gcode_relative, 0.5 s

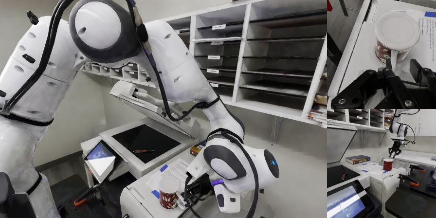R 420 -206 108, -2 69 -73, 99 10 7, 35. Camera 11 -460 616, 70 63 -34, 67 -74 -1

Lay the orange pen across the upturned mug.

G91 G1 X2.2 Y57.0 Z29.0 A-13.7 B-4.3 C6.3 S35.1
